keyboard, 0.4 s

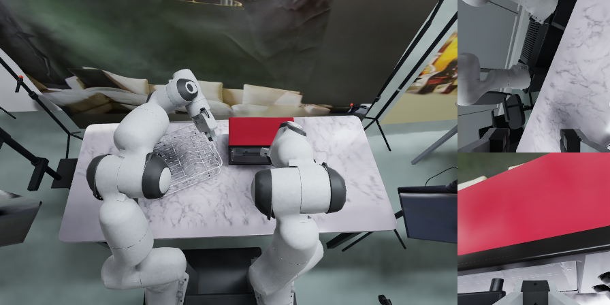R 219 1075 616, -25 74 62, 94 33 -2, 0. L -71 905 591, 41 60 -68, -31 80 52, 40. Camera 1241, 0 87 50, 100 0 0

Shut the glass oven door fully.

R> a6 r30 s23 k6 q2
